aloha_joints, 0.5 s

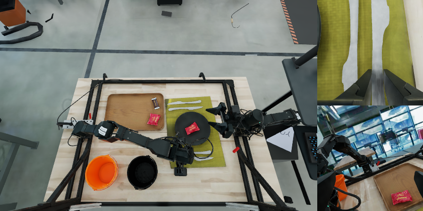R joints 11 1 2 7 19 20, 15 -224 236, 16 98 14, 92 -10 -37, 80. L joints -16 143 121 -38 -8 -12, -147 -123 49, 0 -52 -86, -100 4 -2, 11. Camera -254 5 919, 44 1 -90, -1 -100 -2
[-0.277, 2.487, 2.109, -0.663, -0.148, -0.207, 0.14, 0.188, 0.021, 0.039, 0.124, 0.338, 0.342, 1.00]

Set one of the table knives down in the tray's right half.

[-0.129, 2.338, 2.035, -0.866, -0.078, 0.174, 0.00, 0.188, 0.021, 0.039, 0.124, 0.338, 0.342, 1.00]
